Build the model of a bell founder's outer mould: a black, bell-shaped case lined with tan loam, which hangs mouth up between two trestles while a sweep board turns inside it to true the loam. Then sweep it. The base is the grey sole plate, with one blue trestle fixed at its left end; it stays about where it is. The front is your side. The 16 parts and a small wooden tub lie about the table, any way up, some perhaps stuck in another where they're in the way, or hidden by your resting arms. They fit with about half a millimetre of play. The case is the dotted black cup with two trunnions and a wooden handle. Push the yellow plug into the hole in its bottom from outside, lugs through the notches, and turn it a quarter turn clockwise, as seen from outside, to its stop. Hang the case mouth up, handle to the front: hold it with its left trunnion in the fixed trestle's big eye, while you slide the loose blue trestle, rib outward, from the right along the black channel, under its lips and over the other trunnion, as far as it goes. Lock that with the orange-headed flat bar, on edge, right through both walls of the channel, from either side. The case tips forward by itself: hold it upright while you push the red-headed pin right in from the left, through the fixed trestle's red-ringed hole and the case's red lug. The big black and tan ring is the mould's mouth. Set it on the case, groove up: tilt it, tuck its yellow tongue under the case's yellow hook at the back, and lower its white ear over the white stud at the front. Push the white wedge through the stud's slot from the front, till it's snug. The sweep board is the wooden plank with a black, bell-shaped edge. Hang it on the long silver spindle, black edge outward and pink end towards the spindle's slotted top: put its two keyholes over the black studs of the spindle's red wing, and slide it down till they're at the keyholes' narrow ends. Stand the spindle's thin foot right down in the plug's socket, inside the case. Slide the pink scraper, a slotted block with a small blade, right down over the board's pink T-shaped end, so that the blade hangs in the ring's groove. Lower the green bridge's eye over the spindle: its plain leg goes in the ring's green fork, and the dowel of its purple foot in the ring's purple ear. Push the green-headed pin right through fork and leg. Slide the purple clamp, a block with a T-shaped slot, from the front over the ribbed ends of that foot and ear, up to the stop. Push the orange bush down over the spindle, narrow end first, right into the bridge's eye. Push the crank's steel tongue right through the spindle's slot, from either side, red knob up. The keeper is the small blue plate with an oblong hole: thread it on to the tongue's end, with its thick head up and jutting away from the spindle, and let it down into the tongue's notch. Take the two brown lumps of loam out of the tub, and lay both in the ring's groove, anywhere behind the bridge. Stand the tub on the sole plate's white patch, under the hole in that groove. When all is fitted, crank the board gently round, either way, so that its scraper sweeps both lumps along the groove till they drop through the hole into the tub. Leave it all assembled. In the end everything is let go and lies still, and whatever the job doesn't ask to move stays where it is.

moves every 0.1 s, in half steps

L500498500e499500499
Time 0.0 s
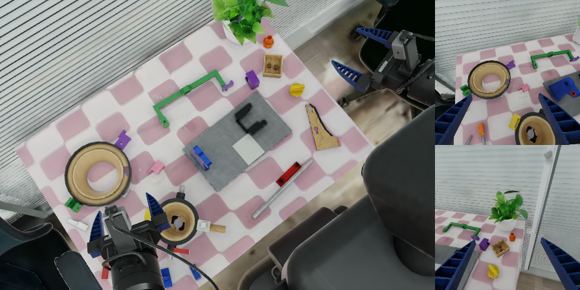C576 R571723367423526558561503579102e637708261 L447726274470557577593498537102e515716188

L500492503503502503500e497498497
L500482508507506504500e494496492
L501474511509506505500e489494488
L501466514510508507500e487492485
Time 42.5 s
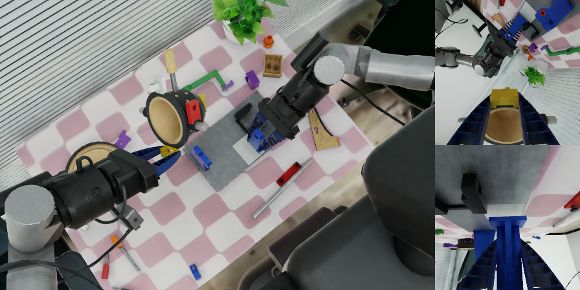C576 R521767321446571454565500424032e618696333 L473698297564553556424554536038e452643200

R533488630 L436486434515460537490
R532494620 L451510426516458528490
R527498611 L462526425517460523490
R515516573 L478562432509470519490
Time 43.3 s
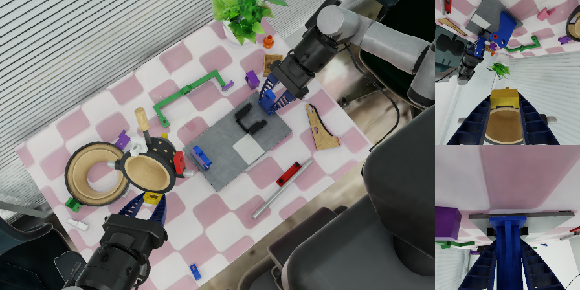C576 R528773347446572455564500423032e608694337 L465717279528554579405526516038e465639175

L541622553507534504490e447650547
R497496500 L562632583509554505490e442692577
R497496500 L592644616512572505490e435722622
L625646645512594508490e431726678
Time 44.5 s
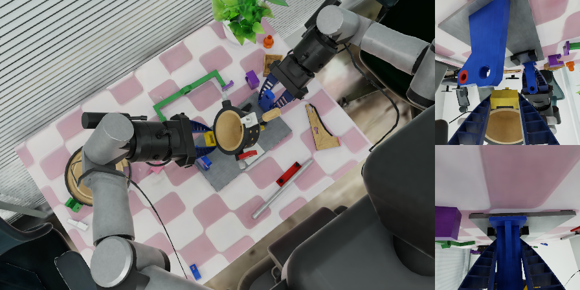C576 R528773347446571455564500423032e608694337 L495749318572567519481493598038e462683246

L524508551512550535490
L518512546510550536490
L515512543512548538490
L512512540512548538490
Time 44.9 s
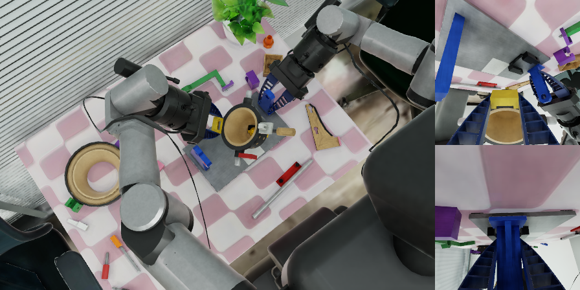C576 R528773347446571455564500423032e608694337 L498752327556583501521485597038e474677266

L509510541513548539490
L505506542512544543490
L499504543514544545490
L498502544515544546490
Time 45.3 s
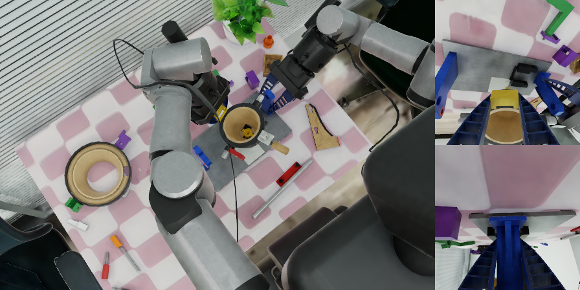C576 R528773347446571455564500423032e608694337 L499753335527596495556489582038e485671276

L496502543515544546490
L494502530512536538490
L488502519510530531490
L482502505508516518490
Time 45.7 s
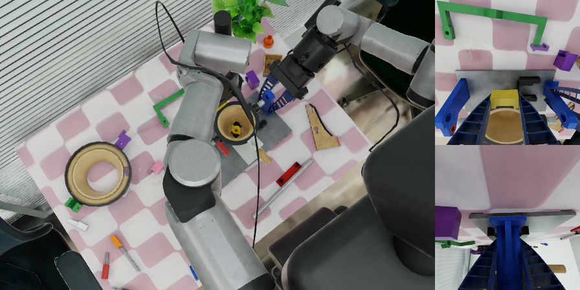C576 R528773347446571455564500423032e608694337 L497753340502600500576499565038e488668279

L481500497505506507490
L487500496e490508493
L497502500e501510499
L504502501
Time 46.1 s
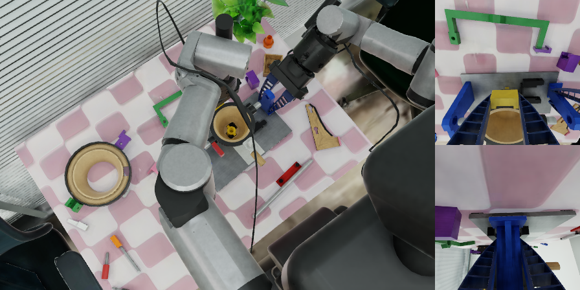C576 R528773347446571455564500423032e608694337 L495753340500600501577500564038e486668277

hold
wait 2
L497504500499500501490
L496506499
L493504496
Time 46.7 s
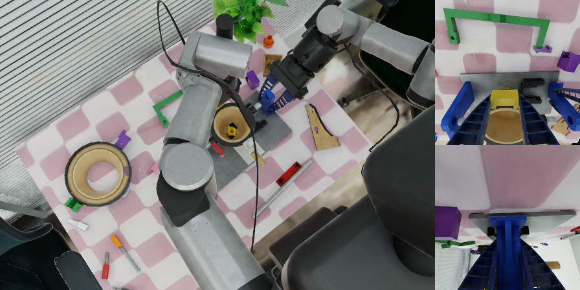C576 R528773347446571455564500423032e608694337 L495754339500600500577500564038e486669278

L490502493
L493502496
L496502499
hold
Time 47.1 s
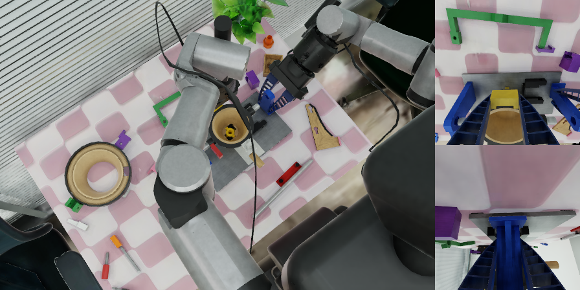C576 R528773347446571455564500423032e608694337 L494754339499600500577500564038e485669277

hold
hold
L497502500
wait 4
L496500499
L494500497
L493500496
L496500496
L496500496
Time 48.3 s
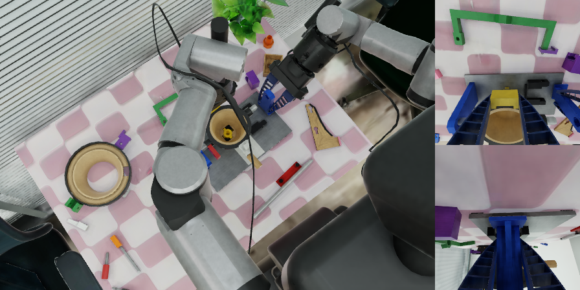C576 R528773347446571455564500423032e608694337 L493754338499600500577500564038e484669276

L494500495
L493500493
L491500492
L493500493
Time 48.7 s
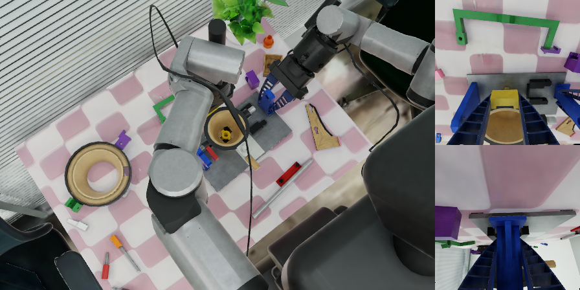C576 R528773347446571455564500423032e608694337 L492754337499600500577500564038e482669275

L493500493
L493500493
L496500496
L496500496
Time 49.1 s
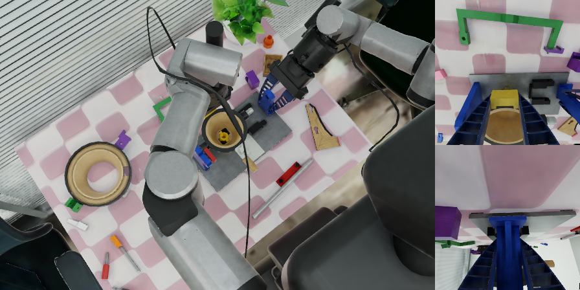C576 R528773347446571455564500423032e608694337 L490754336499600500577500564038e481669274

L496500496
L496500496
hold
hold
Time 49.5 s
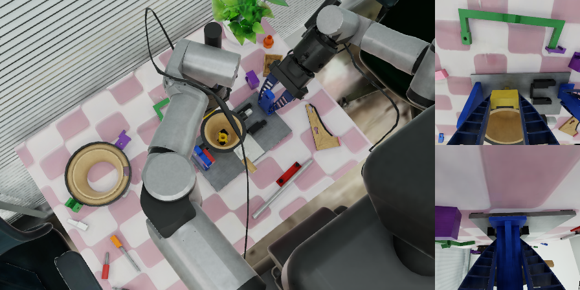C576 R528773347446571455564500423032e608694337 L490754335499600500577500564038e480668274

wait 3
R496504496
R491506492
R485506487
R482504484
